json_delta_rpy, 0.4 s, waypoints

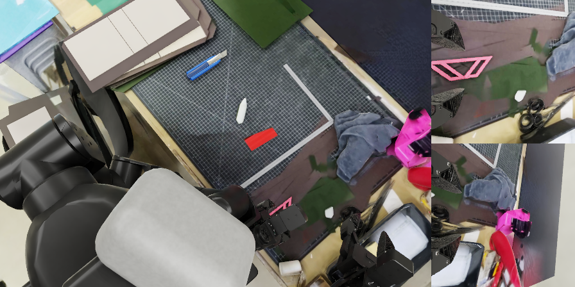R 439 -256 185, 78 18 -60, 22 -98 -1, 64. L 301 -115 56, 52 -11 -85, -21 -98 0, 59. Camera 149 -19 1024, 15 18 -97, 77 -64 0

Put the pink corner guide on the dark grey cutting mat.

{"right": {"position": {"x": -2.8, "y": -89.0, "z": 10.0}, "rotation": {"roll": -0.5, "pitch": -1.5, "yaw": -3.6}, "grip": 0.71}, "left": {"rotation": {"roll": 0.3, "pitch": 0.0, "yaw": 0.1}, "grip": 0.64}}
